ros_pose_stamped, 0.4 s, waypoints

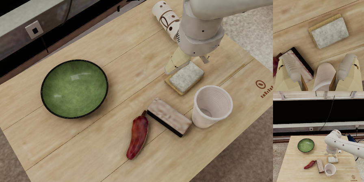R 492 -128 149, 4 -3 -100, -37 -93 1, 95. Camera 308 216 704, 35 -30 -89, -65 -76 1
pose: {position: {x: 0.4919, y: -0.1281, z: 0.1494}, orientation: {x: 0.981, y: -0.191, z: 0.022, w: 0.011}}
gripper: {position: 0.0950}

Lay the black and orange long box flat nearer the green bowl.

pose: {position: {x: 0.4825, y: -0.0418, z: 0.1065}, orientation: {x: 0.998, y: 0.067, z: 0.001, w: 0.002}}
gripper: {position: 0.0944}
